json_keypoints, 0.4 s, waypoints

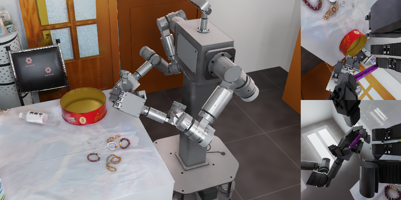R 425 -56 254, 25 86 45, -46 -31 83, 37, tips -60 -68 136, -67 -111 133, -44 -130 133, -6 -90 64. L 449 40 259, -15 -89 -44, 98 -19 6, 54, tips -57 77 133, -69 146 128, -37 150 126, -11 105 32. Base. Camera 818 1500 1271, -28 -78 -56, -94 33 0
{"right": {"points": [395.6, -158.6, 199.1, 438.2, -47.0, 229.9, 412.1, -64.7, 277.3], "thumb": [-59.7, -67.8, 135.8], "index": [-67.0, -111.0, 133.2], "middle": [-43.7, -129.8, 132.7], "ring": [-5.5, -89.8, 63.7]}, "left": {"points": [467.1, 145.9, 312.1, 485.5, 32.7, 261.2, 413.3, 46.8, 257.0], "thumb": [-56.6, 77.0, 132.7], "index": [-69.4, 146.2, 128.0], "middle": [-37.4, 149.9, 126.1], "ring": [-11.2, 104.8, 31.8]}, "base": [0.0, 0.0, 0.000]}

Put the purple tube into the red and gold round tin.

{"right": {"points": [394.3, -117.4, 188.9, 437.3, -4.8, 217.4, 409.2, -24.0, 268.9], "thumb": [-59.7, -68.5, 135.2], "index": [-67.0, -110.9, 133.1], "middle": [-43.6, -129.8, 132.7], "ring": [-5.5, -89.8, 63.8]}, "left": {"points": [467.9, 147.1, 312.1, 485.3, 34.0, 261.4, 415.4, 47.4, 257.5], "thumb": [-57.1, 76.2, 133.3], "index": [-69.1, 145.6, 127.9], "ring": [-11.0, 104.7, 32.2]}}
